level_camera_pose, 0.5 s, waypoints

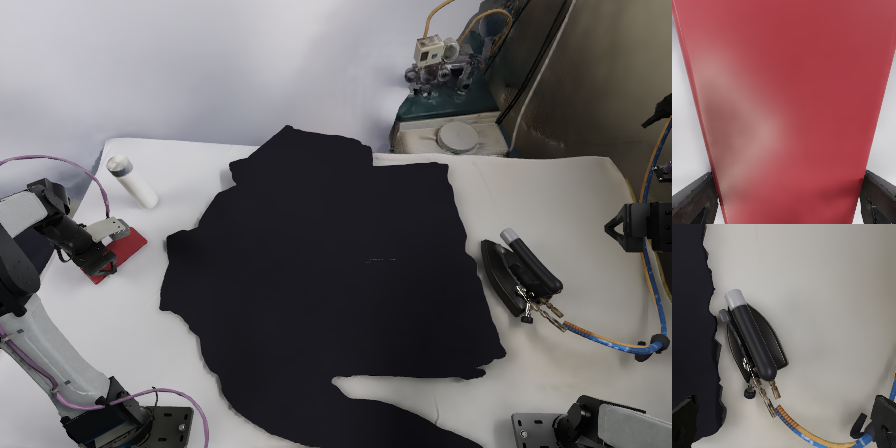R 469 495 276, 1 88 48, 100 -1 -1, 90. L -577 803 365, 0 100 -1, 77 -1 -64, 72. Camera 816, -1 86 50, 100 1 0
R617624319501588548600499499090 L356701341500600499577499436072

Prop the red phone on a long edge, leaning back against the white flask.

L356693342500600499577500436030
